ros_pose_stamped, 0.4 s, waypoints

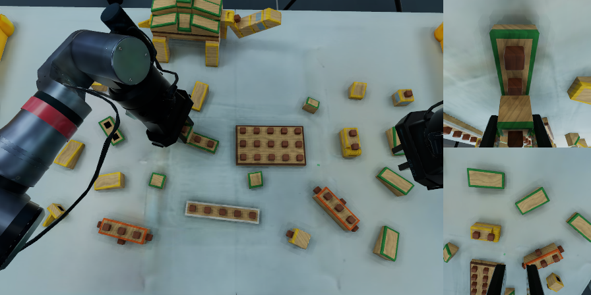R 284 -328 151, 1 0 -100, -98 -18 0, 21. L 364 82 50, -14 -38 -91, 94 -34 0, 31. Camera 154 0 623, 29 0 -96, 2 -100 1
right_pose: {position: {x: 0.2841, y: -0.3280, z: 0.1510}, orientation: {x: -0.769, y: 0.639, z: -0.002, w: 0.001}}
right_gripper: {position: 0.0208}
left_pose: {position: {x: 0.3643, y: 0.0816, z: 0.0499}, orientation: {x: 0.800, y: 0.563, z: -0.170, w: 0.117}}
left_gripper: {position: 0.0312}

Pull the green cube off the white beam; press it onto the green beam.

right_pose: {position: {x: 0.2839, y: -0.3281, z: 0.1510}, orientation: {x: -0.767, y: 0.642, z: 0.001, w: 0.002}}
right_gripper: {position: 0.0206}
left_pose: {position: {x: 0.3648, y: 0.0812, z: 0.0436}, orientation: {x: 0.799, y: 0.566, z: -0.169, w: 0.116}}
left_gripper: {position: 0.0000}
